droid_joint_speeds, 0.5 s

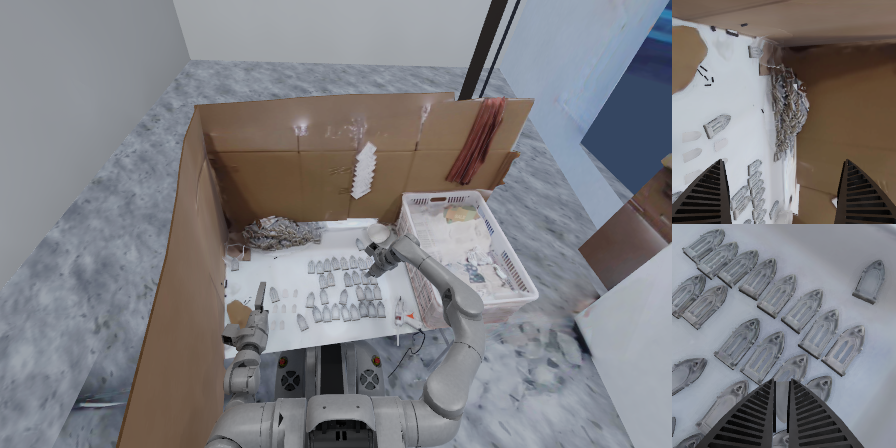R joints -7 -42 -81 -77 58 -65 24, 648 -170 55, 26 25 -93, 70 -72 0, 13. L joints 128 -16 -10 -166 -96 18 55, 432 250 232, 92 0 -39, 39 0 92, 119. Camera -112 34 1236, 67 -4 -74, -2 -100 3

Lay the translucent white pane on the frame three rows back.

[0.00, 0.19, -0.07, 0.28, -0.09, 0.11, 0.09, 0.92, 0.00, 0.00, 0.00, 0.00, 0.00, 0.00, 0.00, 0.01]
